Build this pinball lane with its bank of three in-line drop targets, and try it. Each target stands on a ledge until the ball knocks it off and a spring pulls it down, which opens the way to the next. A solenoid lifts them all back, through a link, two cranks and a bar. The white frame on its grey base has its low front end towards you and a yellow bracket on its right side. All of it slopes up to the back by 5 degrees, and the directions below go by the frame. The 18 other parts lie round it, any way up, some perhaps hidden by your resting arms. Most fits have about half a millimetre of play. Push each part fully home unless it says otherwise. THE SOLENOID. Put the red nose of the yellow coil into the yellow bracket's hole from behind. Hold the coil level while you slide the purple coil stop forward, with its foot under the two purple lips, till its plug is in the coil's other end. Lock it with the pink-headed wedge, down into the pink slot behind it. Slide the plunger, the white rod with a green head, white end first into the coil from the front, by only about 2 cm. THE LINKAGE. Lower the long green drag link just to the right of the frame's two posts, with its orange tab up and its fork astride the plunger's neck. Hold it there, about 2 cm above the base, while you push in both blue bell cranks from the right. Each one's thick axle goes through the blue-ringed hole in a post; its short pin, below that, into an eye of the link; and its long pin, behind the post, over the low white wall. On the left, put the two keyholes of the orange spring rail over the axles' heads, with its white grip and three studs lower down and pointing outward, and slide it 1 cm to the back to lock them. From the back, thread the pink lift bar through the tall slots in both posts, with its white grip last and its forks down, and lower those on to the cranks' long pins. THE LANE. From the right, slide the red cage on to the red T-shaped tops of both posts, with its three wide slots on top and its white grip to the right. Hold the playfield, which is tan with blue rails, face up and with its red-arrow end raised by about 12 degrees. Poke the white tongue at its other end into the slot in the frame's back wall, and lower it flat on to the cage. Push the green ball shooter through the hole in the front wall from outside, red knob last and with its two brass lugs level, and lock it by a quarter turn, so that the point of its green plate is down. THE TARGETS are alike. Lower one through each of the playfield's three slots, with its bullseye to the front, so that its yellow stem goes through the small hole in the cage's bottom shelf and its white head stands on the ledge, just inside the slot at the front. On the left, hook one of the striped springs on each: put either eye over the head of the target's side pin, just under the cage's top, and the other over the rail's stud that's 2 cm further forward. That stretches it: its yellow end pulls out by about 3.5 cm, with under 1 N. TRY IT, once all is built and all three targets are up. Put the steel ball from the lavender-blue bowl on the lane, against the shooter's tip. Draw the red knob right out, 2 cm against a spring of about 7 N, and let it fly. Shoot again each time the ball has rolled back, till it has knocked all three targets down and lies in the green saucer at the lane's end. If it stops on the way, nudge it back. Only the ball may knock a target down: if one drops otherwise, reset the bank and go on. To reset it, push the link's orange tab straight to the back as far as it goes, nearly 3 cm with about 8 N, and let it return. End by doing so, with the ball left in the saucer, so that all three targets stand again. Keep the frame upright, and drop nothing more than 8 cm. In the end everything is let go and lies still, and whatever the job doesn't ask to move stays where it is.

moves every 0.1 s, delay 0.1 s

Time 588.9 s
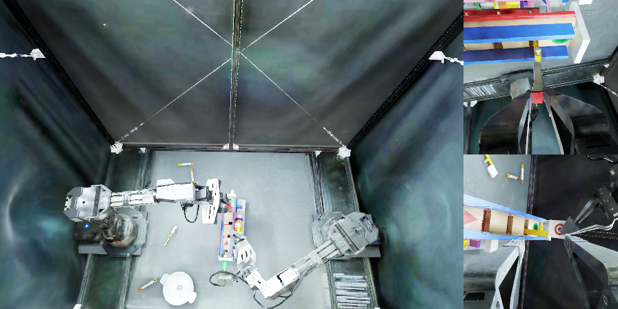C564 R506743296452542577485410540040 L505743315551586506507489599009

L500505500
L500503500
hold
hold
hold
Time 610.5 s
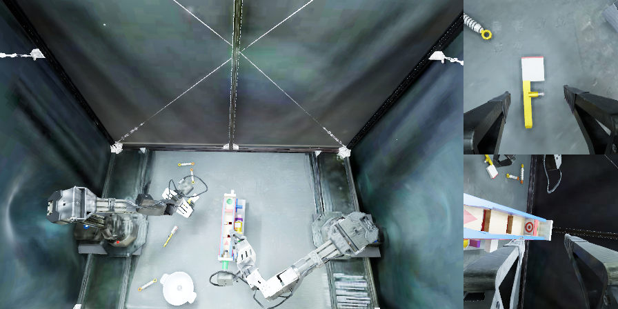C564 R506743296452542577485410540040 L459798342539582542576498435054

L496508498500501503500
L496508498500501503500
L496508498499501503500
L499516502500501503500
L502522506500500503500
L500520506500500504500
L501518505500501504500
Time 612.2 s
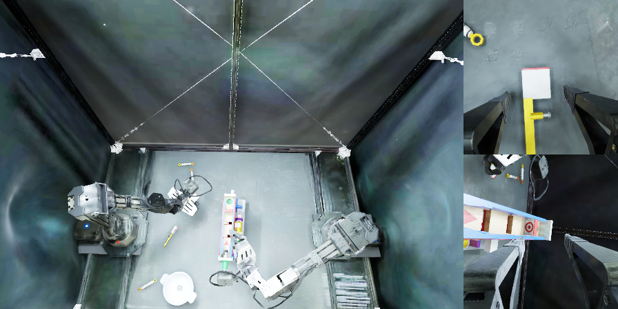C564 R506743296452542577485410540040 L463809347537583542575500434054

L500506501
L499505500
L499505500
L499505500
L499505500
L499505500
L498505501
L499505500
L499505500
L499505500
L499505500
L499505500
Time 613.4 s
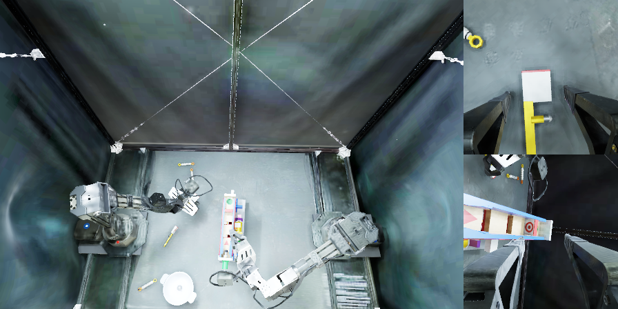C564 R506743296452542577485410540040 L463810347537583542575500434054

L500503500
hold
hold
hold
L499500500501501500460
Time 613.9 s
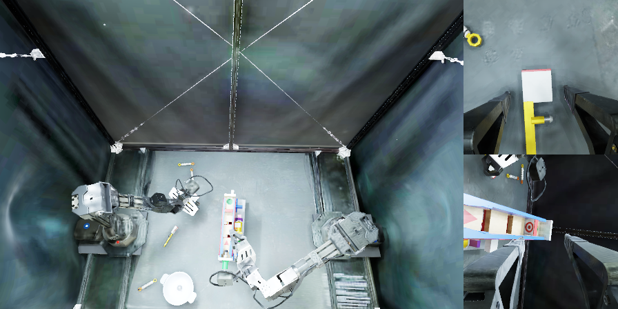C564 R506743296452542577485410540040 L463811347536583542575500434054

L500500500501500500460
L499500500500501500460
L498501499500500501472
L499501499500500500472
L499501499500500500472
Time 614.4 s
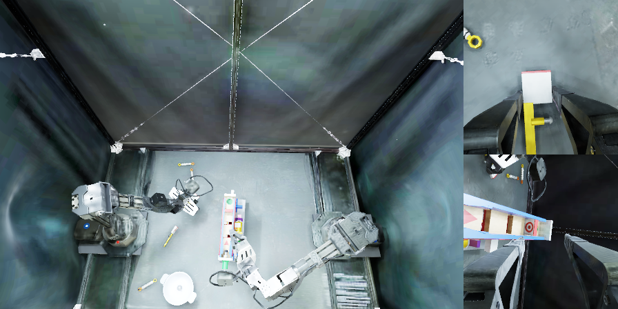C564 R506743296452542577485410540040 L463810347536583542575500434029

L498501499
L498501499
L498501499
L498502498
L498501499
L498501499
L498501499
L498501499
L498501499
L498501499
L498501499
L498501499
L498501499
hold
R506504499496500499500 L499495499
R513508498492500499500 L499490499
R524514496486500499500 L500482500
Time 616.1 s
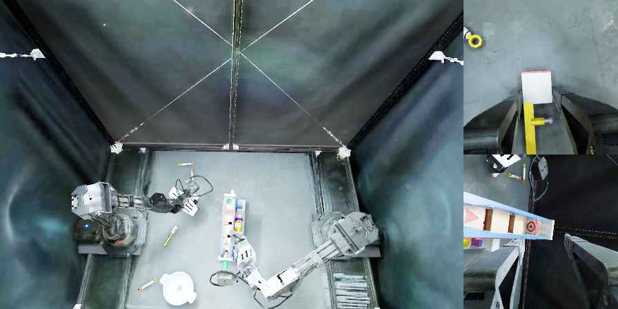C564 R507744295453544576485411543040 L463810347536583542575501434029

R532519494482500499500 L502475500
R536522492479499498500 L511468502500500493490
R538523491478499498500 L522461503500502487490
R527518492485499498500 L521469503500502489490
R527519491485499498500 L524469504501503486490
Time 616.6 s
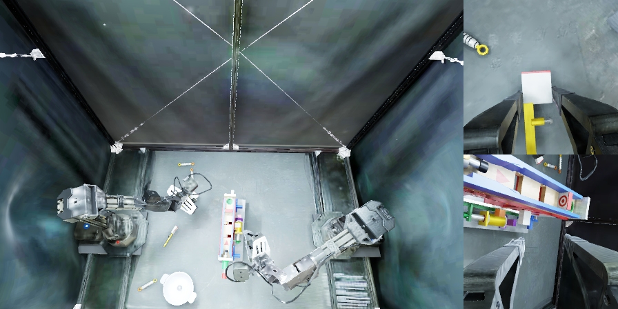C564 R521751294454565560485427567040 L464800347542581541572497431029

R532523490482499497500 L529466503501505482490
R525517491486499498500 L526470503501505485490
R527519491485499498500 L524468501501507485490
R531523492482499497500 L527462498501508482490
R525519493486499498500 L522468499500506485490
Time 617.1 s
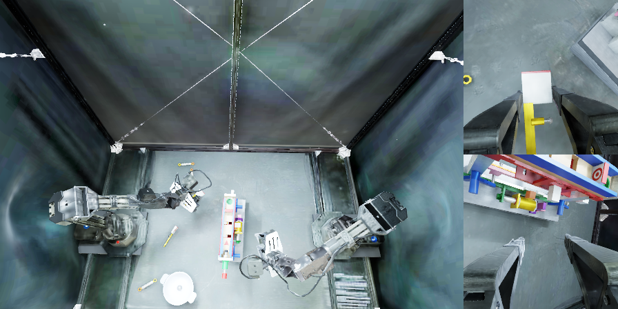C564 R533758290454578542482446582040 L473789346561570536564482425029

R526520494485500498500 L520467497501508486490
R530524493483500497500 L521461494500510484490
R524520495486501497500 L518466495500508486490
R525521494485501497500 L515464493500509486490
R531524493483500496500 L515460489500511485490
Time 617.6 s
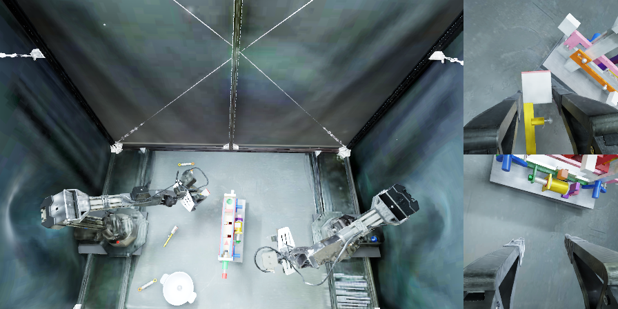C564 R543763288455586525482464591040 L478780343575560527551472419029

R525520494486499497500 L512466491500509488490
R526521494485499497500 L509467487499510489490
R530525493483499496500 L507464482500513489490
R524521494487500496500 L506468486500511490490
R525522493485500496500 L504469483500513492490
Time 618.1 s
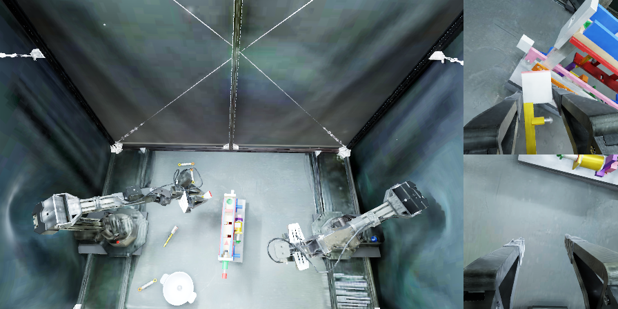C564 R554769286456590504481487597040 L481768336587547513532464412029

R529525491482500496500 L501468477499516492490
R522521493486501497500 L502472483500513493490
R512517491486505498500 L500473481500514494490
R505516488485507499500 L497472476498516496490
R497513487483512501500 L494470470498520497490
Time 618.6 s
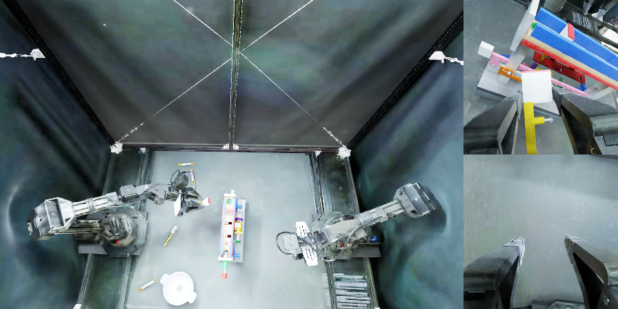C564 R563774282456589485484509598040 L481760326591541492510460409029

R492512488484514502500 L493471470499522498490
R489510488484515502500 L494473472499522500490
R489509490484516502500 L495475475499521501490
R489508492484516501500 L499476479498521501490
R488508493484516501500 L502476481498522501490
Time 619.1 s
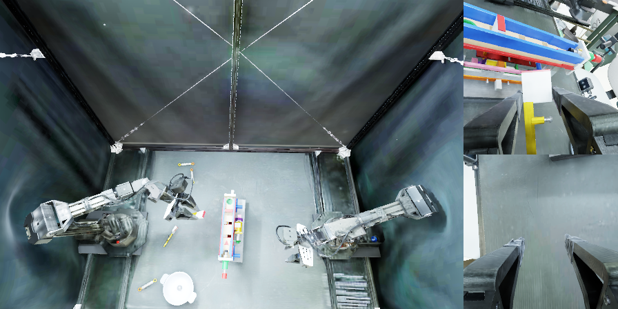C564 R558775278446580474504533594040 L477751312583541462480457412029

R488507496484516501500 L511474486497521499490
R488507497485516501500 L518472489496521497490
R488507499485516501500 L529472492495520494490
R488507500485516501500 L536472493494520491490
R492508501490511499500 L528478494496513492490
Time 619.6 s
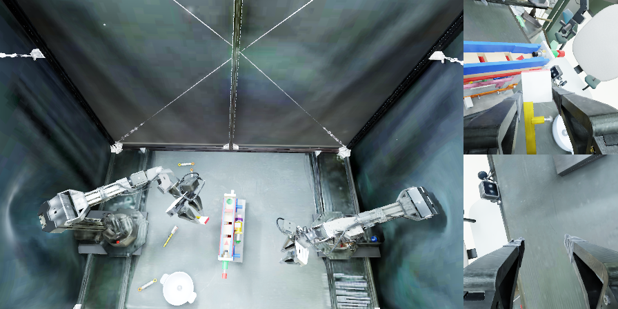C564 R552773276434569470524558578040 L484742306565536433451454426029

R492507501490510499500 L530480495495512491490
R491506501488512500500 L536479495494514489490
R492506501491510500500 L530482495495511490490
R491504501490510501500 L530484494495511489490
R489502501488512501500 L534484494494513488490
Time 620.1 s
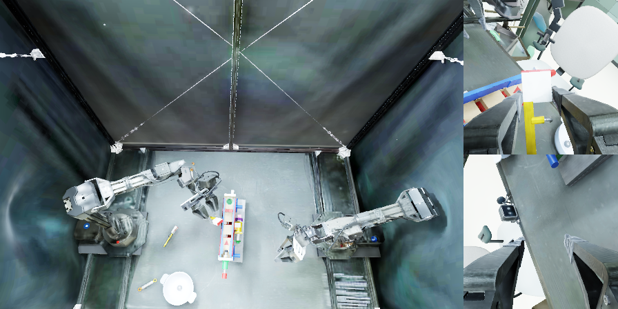C564 R547770276427561470533570563040 L496738304556525421434456439029

R486497503485514502500 L535486493493514487490
R484496503484514503500 L531488493493513488490
R483493504484515504500 L524489494494510489490
R483491505484515504500 L519489495495507490490
R482488506485514504500 L512489497497504493490
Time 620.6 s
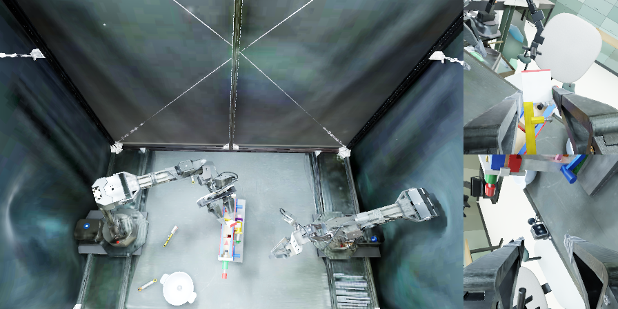C564 R541763278417548472537585537040 L507738302545512411421460454029

R482487505485513505500 L506489497498502495490
R481481504485513506500 L503488498499501496490
R480476503484513506500 L503489498500501496490
R479473503484513506500 L503488498499501496490
R478471503484514506500 L503489498499501497490
